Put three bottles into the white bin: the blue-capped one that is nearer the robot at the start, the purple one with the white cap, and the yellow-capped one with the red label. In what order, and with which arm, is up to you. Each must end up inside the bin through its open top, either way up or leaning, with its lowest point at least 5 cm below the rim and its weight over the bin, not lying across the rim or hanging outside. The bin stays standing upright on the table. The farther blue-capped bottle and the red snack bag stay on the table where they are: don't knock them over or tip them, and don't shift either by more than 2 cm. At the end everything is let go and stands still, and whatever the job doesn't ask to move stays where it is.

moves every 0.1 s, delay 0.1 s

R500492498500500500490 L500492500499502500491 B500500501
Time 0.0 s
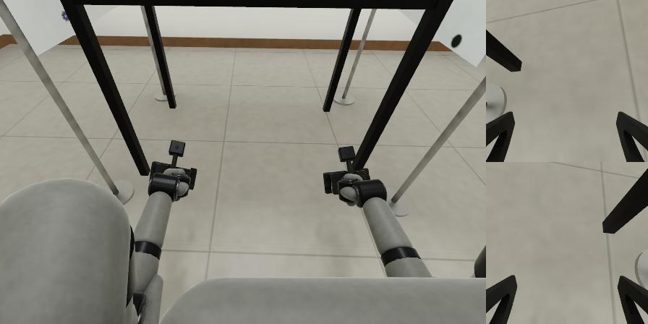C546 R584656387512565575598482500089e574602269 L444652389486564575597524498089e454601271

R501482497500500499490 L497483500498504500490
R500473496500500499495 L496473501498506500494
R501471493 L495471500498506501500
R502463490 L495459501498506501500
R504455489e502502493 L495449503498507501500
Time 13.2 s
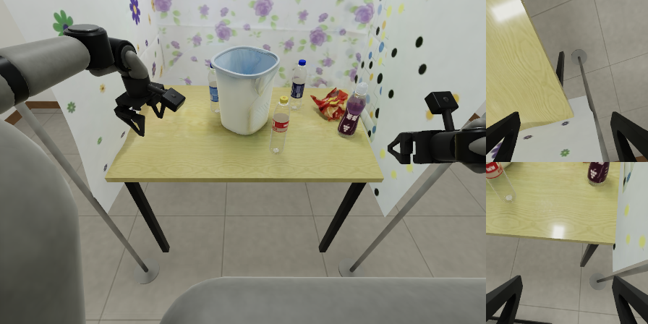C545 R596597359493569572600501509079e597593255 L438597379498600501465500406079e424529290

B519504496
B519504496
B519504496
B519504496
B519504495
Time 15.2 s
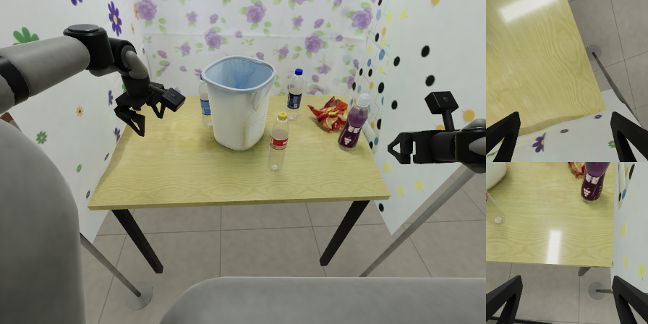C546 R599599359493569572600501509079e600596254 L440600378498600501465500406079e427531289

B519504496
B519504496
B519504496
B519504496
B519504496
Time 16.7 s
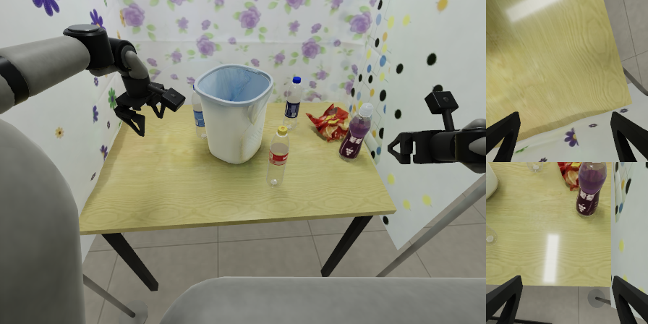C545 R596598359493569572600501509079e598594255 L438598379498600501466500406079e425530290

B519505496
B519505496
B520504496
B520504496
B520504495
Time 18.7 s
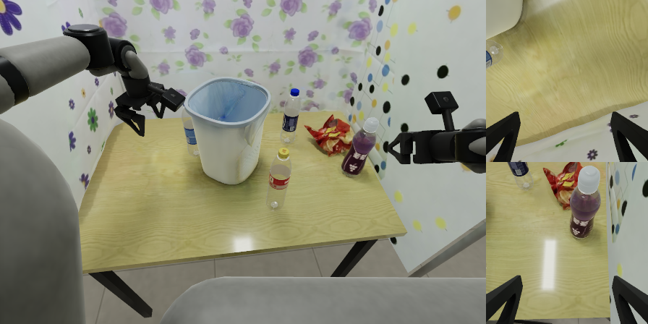C545 R600600359493569572600501509079e602596255 L442600379498600501466500406079e429531290

B519505496
B519504496
B519504496
B519504496
B519504496
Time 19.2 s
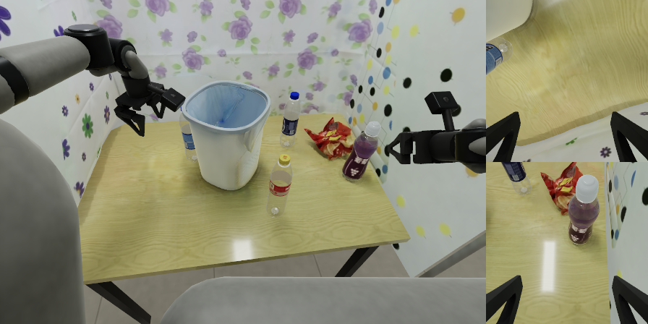C546 R597596359493569572600501508079e598593255 L439596380498600501465500406079e425528291

B519504496
B519504495
B519504495
B519504496
B519504496
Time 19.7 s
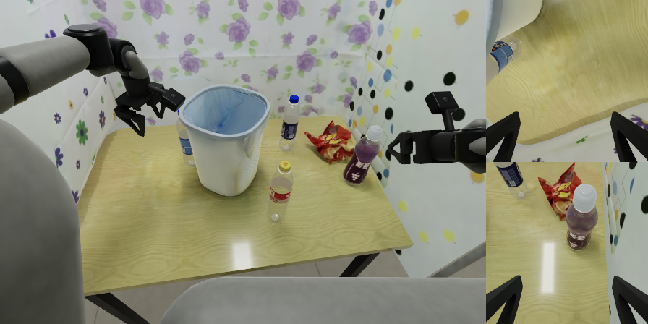C546 R596598359493569572600501509079e597594254 L438598379498600501465500406079e424530290

B519504496
B519504496
B519504496
B519504496
B519504496
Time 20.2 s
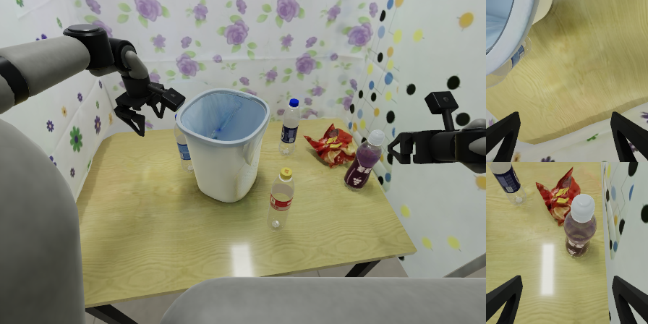C546 R598598358493569572600501509079e599594253 L440598378498600501465500406079e426530289

B519504496
B519504496
B519504496
B520503495
B520503495
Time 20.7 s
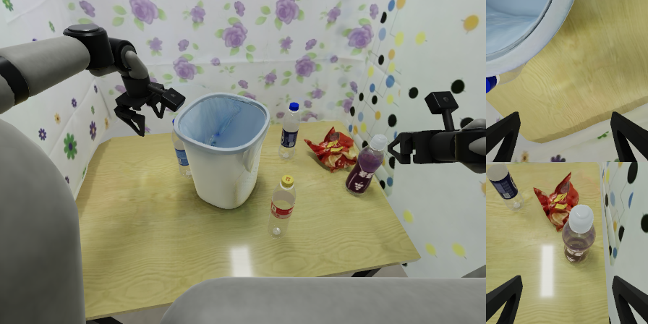C546 R600601356493569572600501509079e600598251 L442601376498600501465500406079e428533287

B520503496
B519503496
B519503496
B519503496
B519503496
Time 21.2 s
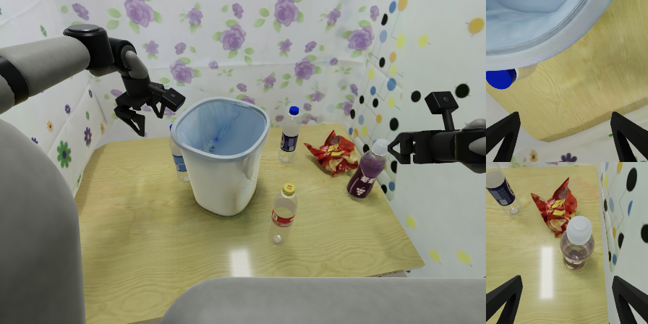C545 R599598359493569572600501509079e600595255 L441598380498600501465500406079e427530291

B519503496
B519502496
B519502496
B520502496
B520503496
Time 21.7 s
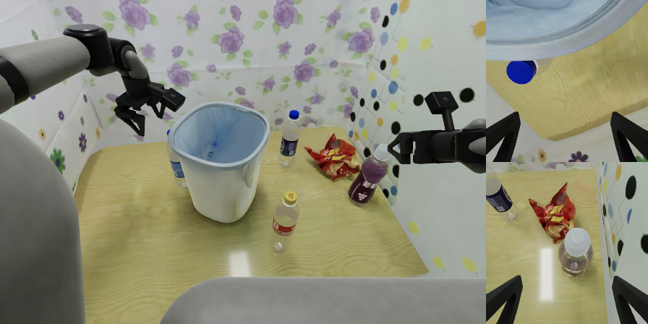C546 R597599356493569572600501509079e598595251 L439599376498600501465500406079e425531287

B520503496
B520503495
B519503495
B519502496
B519502496
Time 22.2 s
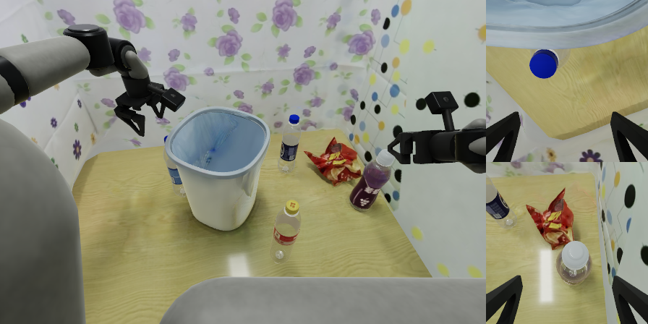C546 R601597358493569572600501509079e602593254 L443597378498600501465500406079e429529289

B519502496
B520503496
B520503496
B520503496
B519503496
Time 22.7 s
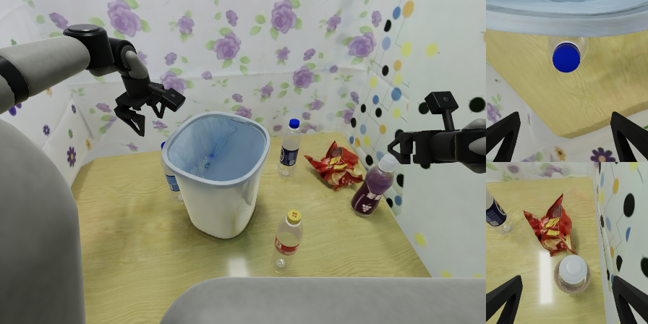C547 R602603355492569572600501510079e604600251 L444604374498600501466500406079e431535285

B514502497
B509501498
B505500499
hold
hold
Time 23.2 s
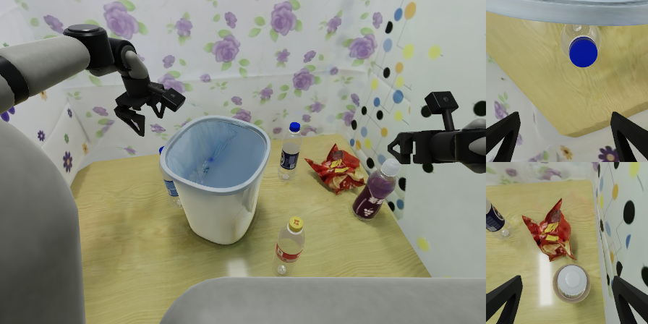C546 R600601358493569572600501509079e601598254 L442601378498600501465500406079e428533289

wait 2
L502501498499500498500
L504504495498500496500
L508515488497499492486
L510524483496497489486
L512533482496497490480
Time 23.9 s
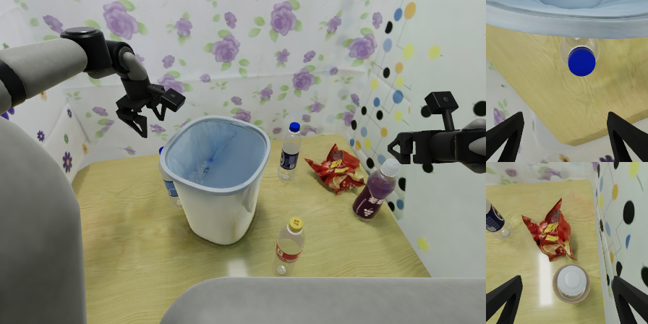C546 R600601358493569572600501509079e601598254 L444603376505600499467501406068e427534288

L512535484496498493489
L511531488497499495494
L508526492498499497500
L507518496
L505513498
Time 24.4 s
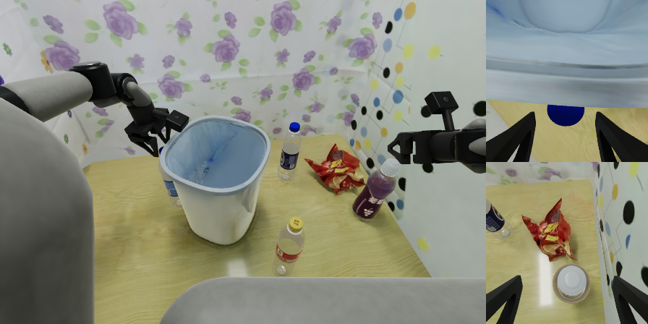C546 R600601358493569572600501509079e601598254 L447616371514599495469500405052e426539287

L504508499500500499460
L504505499500501500460
L502504498499500500462
L502503498499500500470
L502503498499500500470
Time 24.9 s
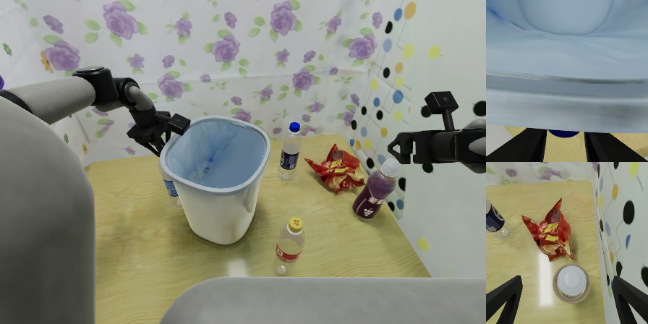C546 R600601358493569572600501509079e601598254 L448618371515599495469500405031e426540287

L502503498499500500470
L501497500
L499491502
L497476509501499500490
L495462514502498500490
L498446522505495500490
